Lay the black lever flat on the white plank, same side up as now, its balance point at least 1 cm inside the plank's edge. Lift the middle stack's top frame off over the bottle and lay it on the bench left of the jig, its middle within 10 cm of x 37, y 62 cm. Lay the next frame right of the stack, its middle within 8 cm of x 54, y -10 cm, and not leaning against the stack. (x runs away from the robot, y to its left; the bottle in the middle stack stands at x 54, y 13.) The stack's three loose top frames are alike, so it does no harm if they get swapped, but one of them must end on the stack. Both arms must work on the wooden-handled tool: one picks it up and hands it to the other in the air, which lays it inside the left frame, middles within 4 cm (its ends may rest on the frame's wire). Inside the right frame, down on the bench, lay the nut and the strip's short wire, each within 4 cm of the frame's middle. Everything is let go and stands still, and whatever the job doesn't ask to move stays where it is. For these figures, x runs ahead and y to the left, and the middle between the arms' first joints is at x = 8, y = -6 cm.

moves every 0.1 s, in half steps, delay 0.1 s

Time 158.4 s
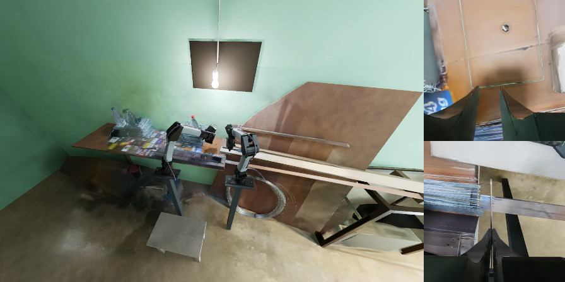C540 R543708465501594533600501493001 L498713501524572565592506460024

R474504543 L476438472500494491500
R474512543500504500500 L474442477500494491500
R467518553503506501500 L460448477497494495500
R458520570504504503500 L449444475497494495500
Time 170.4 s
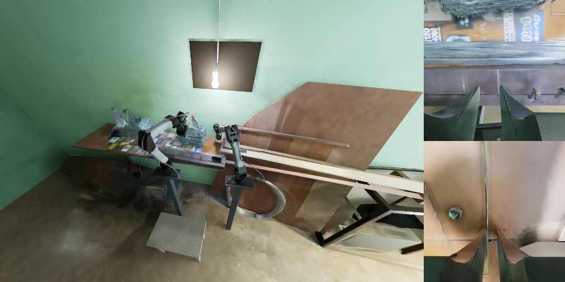C540 R522734509508593537597501476013 L437682483511585552597501477024

R502492504
R499472503
R495452503
R486422509512496503505
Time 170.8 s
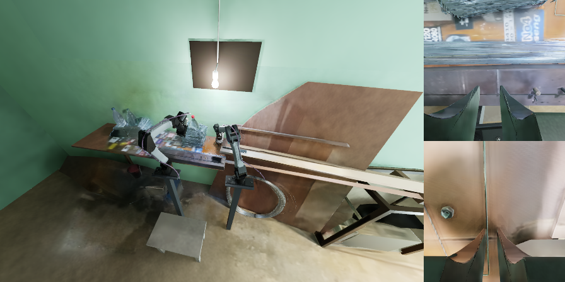C540 R524734508511593534597497476013 L437682483511585552597501477024

R473392523529494504505
R464366526545490506512
R460360519553488504510
R455372503551484500514
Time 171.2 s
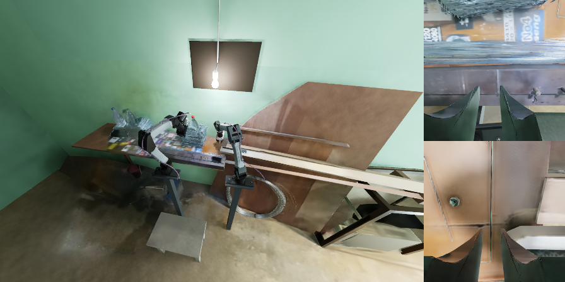C540 R524721509511588546597500477024 L437682483511585552597501477024

R458386495547484498510
R467408496536486496510
R471424496530488497505
R477452502520492500500
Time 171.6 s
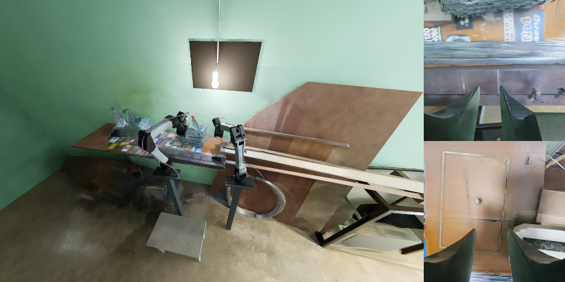C540 R520705509508575566599503484038 L437682483511585552597501477024

R479472499512494501500
R478482501505496502500
R477484502506496504500
R475480503507496506500
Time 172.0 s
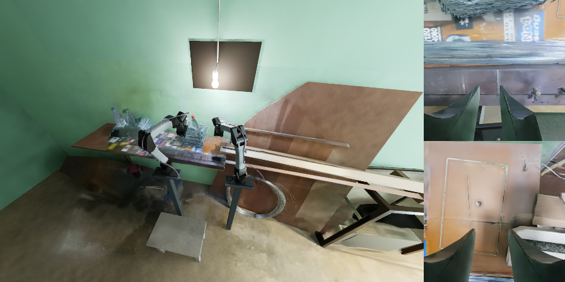C540 R520702509509572569599501485039 L437682483511585552597501477024

R475480503507494506500
R479482503504496505500
R486484502504498505500
R491486504
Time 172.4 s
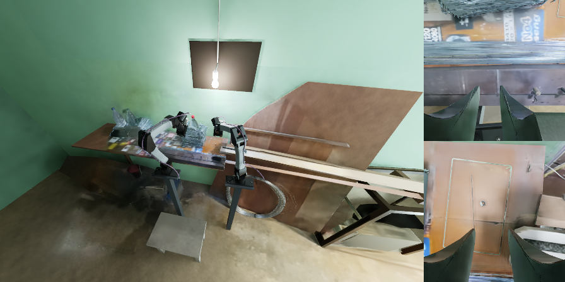C540 R518701508508571570599502487039 L437682483511585552597501477024

R493488503
R494490505
R494492505
R495494503
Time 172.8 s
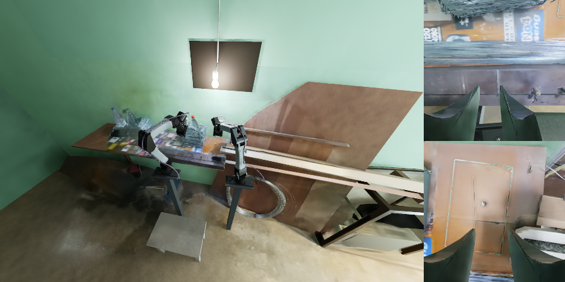C540 R518701509507570571599503487039 L437682483511585552597501477024

R495494503
R495496504
R495496504
R497496504
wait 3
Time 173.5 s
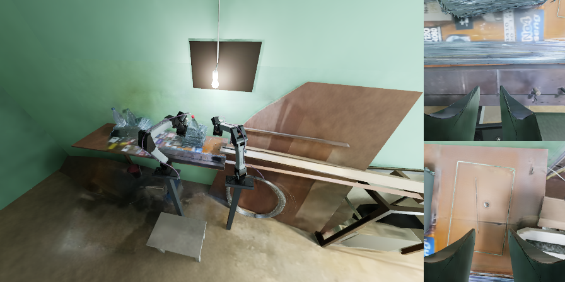C540 R517700509506570571599504487039 L437682483511585552597501477024

hold
hold
hold
hold
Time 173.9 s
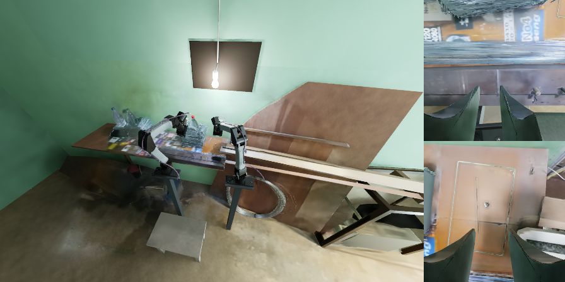C540 R517700509506570571599504487039 L437682483511585552597501477024

hold
hold
hold
hold
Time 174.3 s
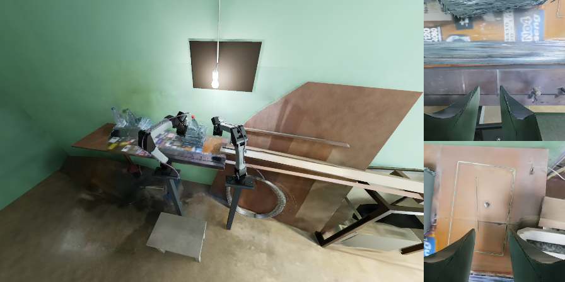C540 R517700509506570571599504487039 L437682483511585552597501477024

hold
hold
hold
hold
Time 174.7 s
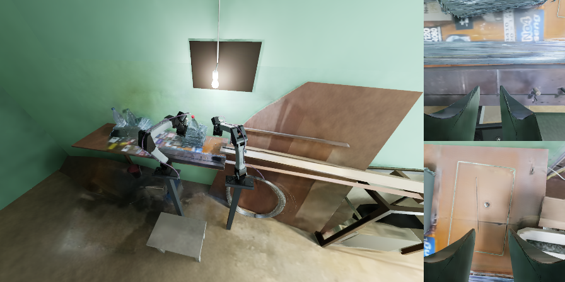C540 R517700509506570571599504487039 L437682483511585552597501477024

done
